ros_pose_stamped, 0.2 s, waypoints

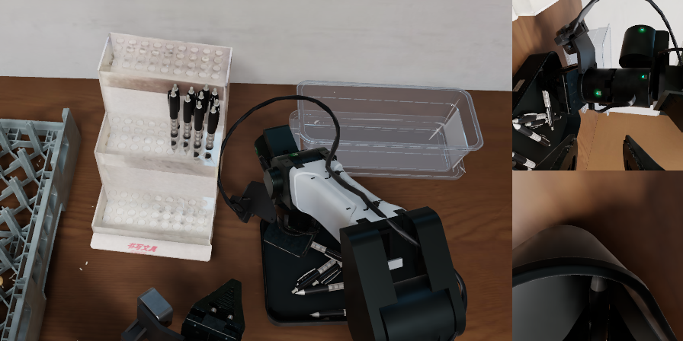R 422 -172 18, 12 -19 -97, 85 -48 20, 9. L 269 -52 165, 90 -39 -19, 17 -9 98, 28. Camera 2 -7 879, 53 -10 -84, -4 -100 9
right_pose: {position: {x: 0.4219, y: -0.1722, z: 0.0181}, orientation: {x: 0.860, y: 0.497, z: 0.007, w: 0.113}}
right_gripper: {position: 0.0093}
left_pose: {position: {x: 0.2691, y: -0.0517, z: 0.1646}, orientation: {x: 0.648, y: 0.420, z: 0.352, w: 0.529}}
left_gripper: {position: 0.0281}

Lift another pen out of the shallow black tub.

right_pose: {position: {x: 0.4221, y: -0.1710, z: 0.0381}, orientation: {x: 0.862, y: 0.496, z: 0.003, w: 0.107}}
right_gripper: {position: 0.0000}
left_pose: {position: {x: 0.2711, y: -0.0429, z: 0.1673}, orientation: {x: 0.615, y: 0.461, z: 0.347, w: 0.538}}
left_gripper: {position: 0.0277}
